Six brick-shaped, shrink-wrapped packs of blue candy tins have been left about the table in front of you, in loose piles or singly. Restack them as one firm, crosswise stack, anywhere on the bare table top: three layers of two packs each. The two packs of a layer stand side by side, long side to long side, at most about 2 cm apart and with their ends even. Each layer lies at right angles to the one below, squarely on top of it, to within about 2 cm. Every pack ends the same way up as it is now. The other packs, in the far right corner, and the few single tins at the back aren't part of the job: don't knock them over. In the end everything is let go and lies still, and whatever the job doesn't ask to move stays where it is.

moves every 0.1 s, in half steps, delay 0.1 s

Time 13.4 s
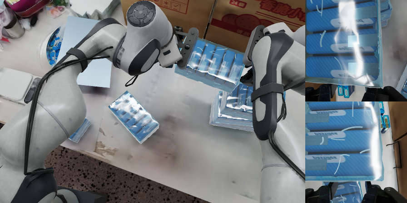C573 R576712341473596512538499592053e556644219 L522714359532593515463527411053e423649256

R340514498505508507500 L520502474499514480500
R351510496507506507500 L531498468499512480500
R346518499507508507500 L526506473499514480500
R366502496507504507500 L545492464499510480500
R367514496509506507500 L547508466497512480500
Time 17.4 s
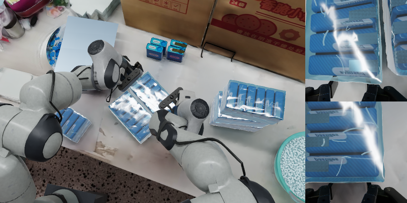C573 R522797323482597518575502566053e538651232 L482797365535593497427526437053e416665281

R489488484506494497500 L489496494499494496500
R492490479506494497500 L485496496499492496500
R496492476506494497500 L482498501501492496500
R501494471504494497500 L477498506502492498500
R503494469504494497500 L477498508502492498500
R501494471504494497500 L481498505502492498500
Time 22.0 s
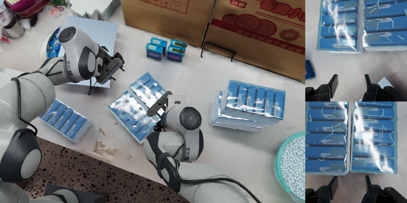C573 R508773312482596522570497572053e545641209 L459774363534594496431522431053e407652266

R427496488499496496500 L399492468488494514500
R423494490 L396494471488494516500
R445494499499500496500 L423496478490496514500
R442494506499500496500 L421496479490496514500
R437494509501500496500 L417496477488494514500
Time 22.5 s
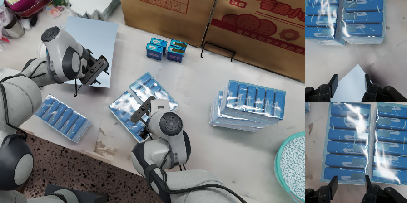C573 R495773308483596521566495575053e544641207 L444773359530595492433515427053e405649262

R424496509502498498500 L402496474488494516500
R441500510 L422496481490494514500
R437506512500500498500 L417494479490494514500
R434510515499500496500 L415494476488494514500
R421512515501498496500 L400496474487492516500
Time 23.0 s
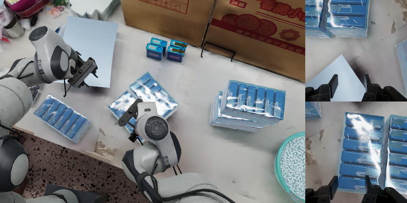C573 R484770305483596523564493577053e542641207 L431773355526596488434508425053e402648260

R434516517 L420496481490494514500
R430518518499500496500 L417496479490492514500
R426520518499500496500 L413496478488494516500
R416520518499500494500 L402496474487492516500
R432520519 L422496481490494514500
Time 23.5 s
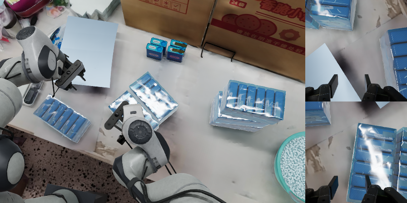C573 R471770303483596524560491579053e538642209 L415773351522596483437500422053e400647258

R430522518499500496500 L418496481490492514500
R428522516499500494500 L411496478488494516500
R417522516499498494500 L398498474487494516500
R432520515 L420496481488494514500
R430522516 L416496482488494514500
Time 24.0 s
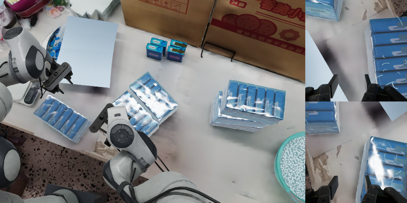C573 R460770302483595525557489581053e534643212 L402773347519596479440494420053e398647258

R428524516499500494500 L412496482488494514500
R417524516499500494500 L399496480487492516500
R434524515 L419496487488494514500
R427528514497502494500 L413496490488494514500
R423530515499502494500 L409500491488496512500
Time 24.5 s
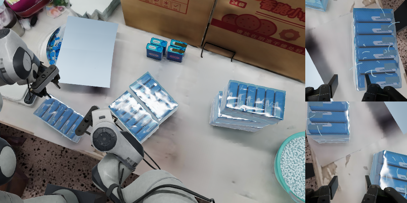C573 R447771301483595526554487583053e529646215 L389774342516595474444487418053e395647257

R417530514499502494500 L401502490488496512500
R431530513497502494500 L416504496490498512500
R438532514497504494500 L423508501491500510500
R446532517497504494500 L432512503493502509500
R450530516497506494500 L434514505493502507500
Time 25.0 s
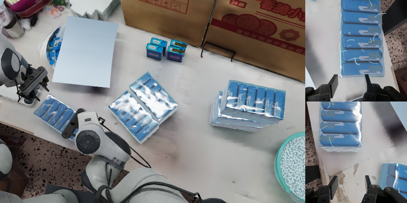C573 R437772300483595526553486584053e524648217 L378774339514595472446484417053e393647257

R454530516497506494500 L436514505493502507500
R458528515497506496500 L440514508493502507500
R468526517497506496500 L451512510493502509500
R474528516497506496500 L457512511493502509500
R479530518497506494500 L459514511493504507500
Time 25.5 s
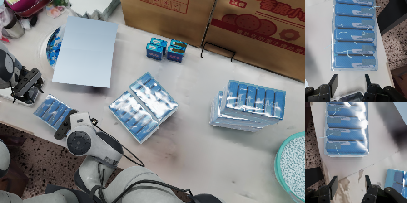C573 R431773299483595526553487584053e521650219 L373775338514595472447483417053e392648258

R476532516497506494500 L457516511493504507500
R474534514497506494500 L453518512495502507500
R474534514499506496500 L453520512495502507500
R478532516499506496500 L458516513495502507500
R483528517497506496500 L462514514495504509500
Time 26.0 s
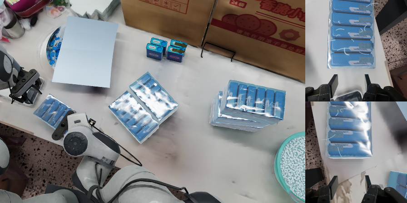C573 R429775298484595526553486584053e519651220 L371776337515594471447482417053e391648259

R487524520497506496500 L466510518495504509500
R489522522497506496500 L468510517497504509500
R491522520497506496500 L470508517497504509500
R491524520497506496500 L470510517497504509500
R491524520497506496500 L470510515495502509500
R491524520497506496500 L472510515495502509500
R491524520497506496500 L472510515495502509500
R491524520497506496500 L470510515495502509500
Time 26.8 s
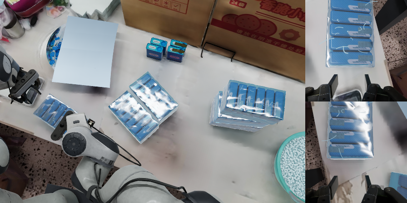C573 R428775299484595526553486584053e518652221 L370777337514595471447482417053e391648259

R493522517 L472510515495502509500
R492516515 L472508515495502509500
R496508511 L470508515495502509500
R501500508 L470508515495502509500
R503494506 L470508515495502509500
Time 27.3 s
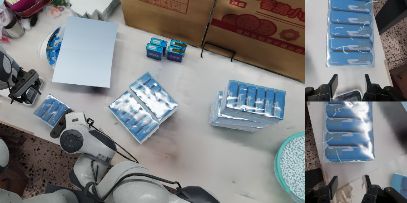C573 R426779300485596525554487583053e516654223 L370777337514595471447482417053e391648259

R505492503 L470508515495502509500
R505492503 L472508515495502509500
R507494503 L476508514497502507500
R507494503 L486508511
R507494503 L491504506
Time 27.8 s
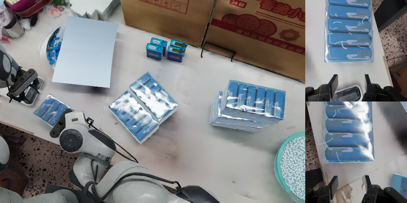C573 R426779300485596525554487583053e516654223 L367778339512595470446481418053e390649261

R507494503 L493502505
R507494503 L492500503
R507494503 L492500503
R506494501 L494500503
R504496499 L494500503
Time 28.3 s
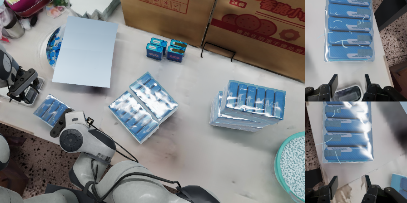C573 R427779301486596525554486583053e516654223 L367778339512595470446481418053e390649261

R504496497 L494500503
R501496496 L494500503
R501496496 L494500503
R501496496 L494500503
R501496496
R501496496
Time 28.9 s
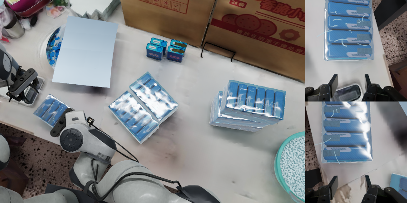C573 R427779301486596525555486583053e516654223 L366778339511595470446480418053e390650262

R501496496
R501496496
R501496496
R501496496
R501496496
R501526494 L500530498
R499558494 L499560496
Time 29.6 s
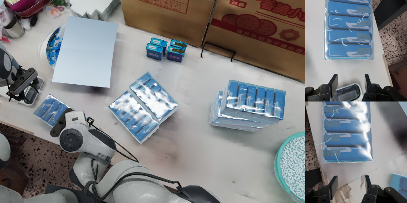C573 R427778301486596525555486583053e515655224 L366778339511594469446479418053e390651263

R499576492 L499576496
R488598500 L505596493
R479612508 L511602490
R474610514 L516594487
R458584529 L533566478
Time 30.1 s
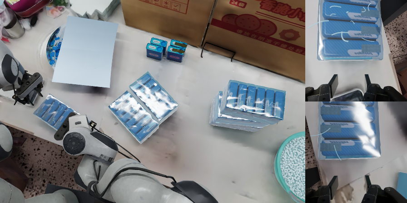C573 R427791299487596524555487583053e512658227 L367793338510594468446478419053e389654269

R440556544 L548540470
R428518553508498509500 L559514462499500496500
R423496551510498512500 L565498455497498492500
R429478546512498512500 L562480459496498490500
R434468541512498514500 L558466460496496490500
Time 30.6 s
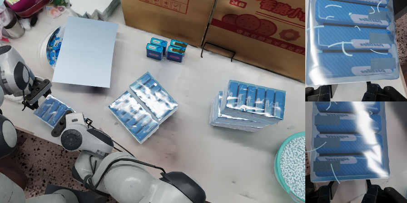C573 R421795304485596525555487583053e507664231 L372800335510593465446476420053e390656271

R435442545513496516500 L560444460496498490500
R437418549515496516500 L562422461498498488500
R452392551515492516500 L574396459496494488500
R466370552515488516500 L586378455496490488500
R490356560513476516500 L601368449494480489500
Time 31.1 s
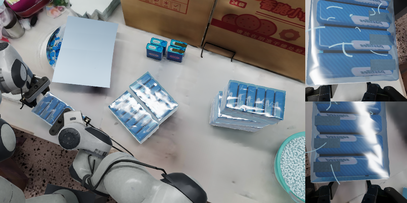C573 R420789306485595527554485583053e510662230 L372792337509594468447477418053e391653267

R484382551511478516500 L600398445494482487500
R499382553509472517500 L612400441493476485500
R505388554509464517500 L619406436495468485500
R489412542507470517500 L609430435493472485500
R494408548507464517500 L615422434495468485500
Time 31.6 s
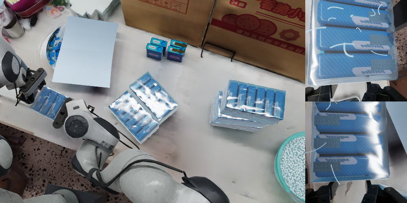C573 R430773314482595526540483590053e520655228 L377776336514594470461477411053e393647258

R498408549507460515500 L625418437498462486500
R483422541507468517500 L616432440498470486500
R489418546507464517500 L625424445500466486500
R489424544505460517500 L634426449502464486500
R475436535503468518500 L622440453502472486500
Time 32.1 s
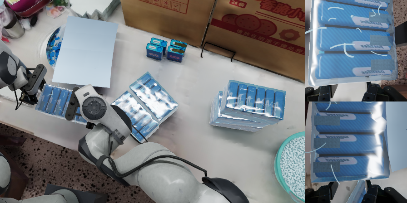C573 R441764321478595522521483596053e528652229 L385767333520594473480477405053e396643248

R478438538503466516500 L629440458502468486500
R464446530503472516500 L618448464502474486500
R472448537503466516500 L631450468504468485500
R479450544501460518500 L642450474506462487500
R472456537501464518500 L636454477506466487500
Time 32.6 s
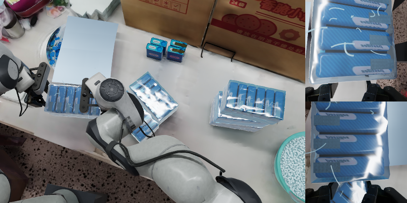C573 R453759329476596517502483599053e534651230 L395761330526594477498476403053e399641240

R474458539499460518500 L645452482508464488500
R474464539497456519500 L648452486511460490500
R458470529497462519500 L632456490511464490500
R461480533495458519500 L637458493512460490500
R461490535493454519500 L642460499512456490500
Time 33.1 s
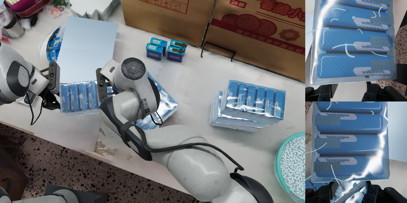C573 R466754337475596512482484597053e539652233 L410758327529594482518476405053e402640231

R447494525491460522500 L626464501512462490500
R449502525489458522500 L633464508515460491500
R449506525490454524500 L636466512517456491500
R442504516490458524500 L626464516516460489500
R444508515489456522500 L631464519516458489500
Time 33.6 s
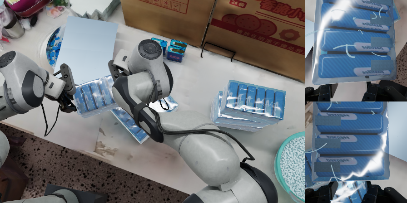C573 R478755346475597504461486591053e543656240 L425758325532594489538477410053e404639225

R445510513487454522500 L634464524518456489500
R440510506487458522500 L627462530519458491500
R446514503487460520500 L632464537521460490500
R451520500487460520500 L635464544520462488500
R450520494487464518500 L630462547520466488500
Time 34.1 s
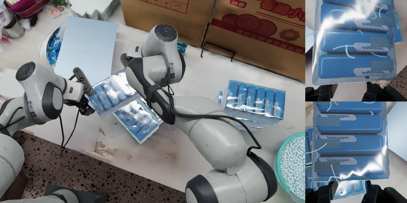C573 R488757355473596498445486582053e546662248 L440761323532595496555478419053e407639221

R456526489487468518500 L631466555520470488500
R464530488487474516500 L630470562520476488500
R465536484487480516500 L623480569518482487500
R466540481487484516500 L617488572518486487500
R458542477487486516500 L603494572516490487500
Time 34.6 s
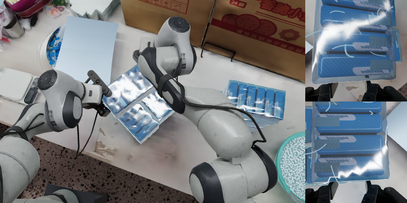C573 R498762360473596494437487577053e549667253 L454764323532595502563480425053e409639223

R449542474488488514500 L593494574514492488500
R437536472488490514500 L581490572514492488500
R428530469490490514500 L570484569514492488500
R433534473492490513500 L554488554512492488500
R441540477494490511500 L541492540511492490500
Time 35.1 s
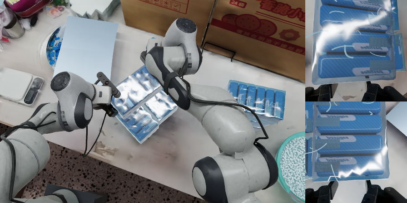C573 R503768361473596492436488576053e551670255 L459771324531595500563479425053e410640230

R441534477494490511500 L539482542511492490500
R456528489495492509500 L528480532511494492500
R467522497497494509500 L518478525511494494500
R476522504499494506500 L511482518509494494500
R482522511499494506500 L506486513509494494500
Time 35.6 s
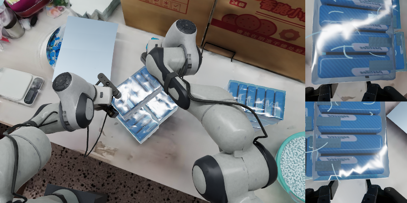C573 R503770361473596492436488576053e552671256 L459773324532595499564478426053e410640232

R486522514501494506500 L501488508507494495500
R491522518501494506500 L497490505508496497500
R497524521501494504500 L492492501508496497500
R502524522503496504500 L489494496506496497500
R506524525503496504500 L485496492506496497500
R507526527503496504500 L482496489506496499500
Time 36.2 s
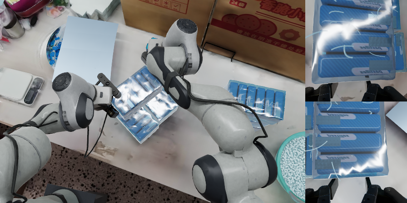C573 R504770362473596492436488576053e552671256 L459773324532595499564478426053e410640232

R502526524503494504500 L482496491506498499500
R497526521503494504500 L482496491506498499500
R495526517503494504500 L482496491506498499500
R494524515501494504500 L482496491506498499500
R494524515503494504500 L482496491506498499500
R494524515503494504500 L482496491506498499500
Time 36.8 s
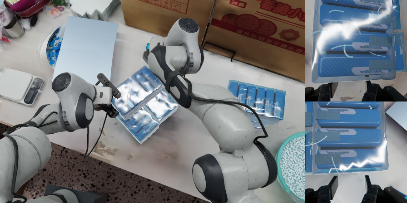C573 R505770363473596493436488576053e552672256 L459773323532595499564477427053e410640231

R494524515501494504500 L483494493506498499500
R494524515501494504500 L485494494
R494524515501494504500 L489494498
R494524515501494504500 L494496501
R494526515501494504500 L496498503
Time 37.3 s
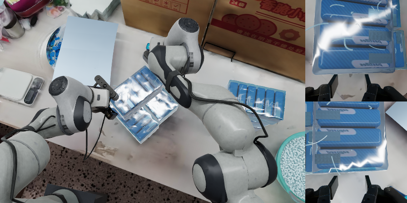C573 R505770363473596493436487575053e552672257 L457773322533595501564479427053e409640229

R494524513
R494520511
R493514509
R493512509
R493512509
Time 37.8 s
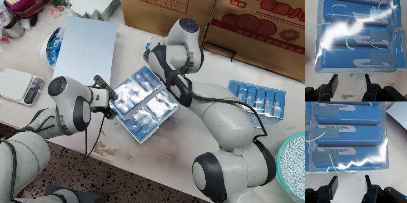C573 R505771364472596492435487575053e552673258 L456773322533594502565479427053e409640229

R493512507
R493514507
R493514507
R493514507
R493514507
R493514507
R493512507
R495510507
R495504505
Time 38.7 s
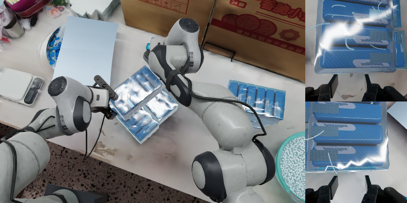C573 R505773365472596492434487574053e552674258 L457773322533594502565479427053e410640229

R496500503
R496496501
R498496498
R497496496
R499498496
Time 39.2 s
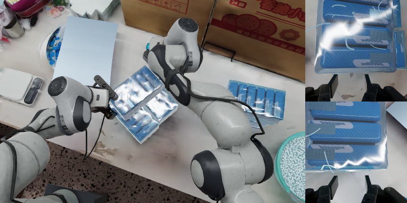C573 R505773365472596492434487574053e552675259 L457772322533594502565479427053e409640226

R499498496
R499498496
R497498496
R497498496
R497498496
R513466504 L491468485
R526436512 L481438473
R542402497500504502500 L496404462500502502500
R553380477500506502500 L511380456503502504500
R577378449498510500500 L533380456505508507500
R597382425498514498500 L552388459508512511500
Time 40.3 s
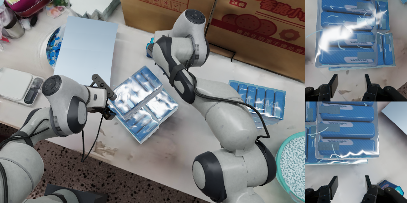C573 R512757366471596494436486576053e554670254 L459756317533594503562480424053e409640214

R602408418496518499500 L558414470508516513500
R600434417496520499500 L561434486508518511500
R592452422495520497500 L557450499508518511500
R566474434496516499500 L539468506504514510500
R565476441496516499500 L542470511504514510500
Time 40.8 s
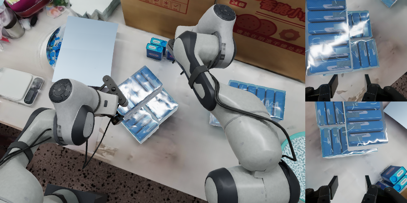C573 R528744359472596496444487582053e558660245 L469745314529595507555489417053e409642202

R567476442496518499500 L549468514504516510500
R580470442496520499500 L560464516506518509500
R564474447498518498500 L551472516501514508500
R568470446498518498500 L556474519501516508500
R570470444496520499500 L561476524503518508500
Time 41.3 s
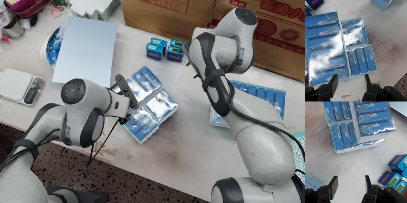C573 R541740354472596497452488587053e560655238 L476739315526596511547497412053e410642202

R578468442496522499500 L570474529504520510500
R562474449496520499500 L561480526501516506500
R567472450496520499500 L566480530503516506500
R568472448496522499500 L568478533503516506500
R576470447496526499500 L577476536507518507500
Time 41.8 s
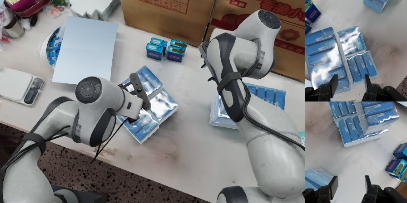C573 R554735349472596498460490591053e562651233 L485734316524596513537504407053e411641206

R561476451496522499500 L568480533505514505500
R562474449496522499500 L573480537505514503500
R564474449496524499500 L576478540507516503500
R572472447494526499500 L582474543509518505500
R557476452496524501500 L571480539505514503500
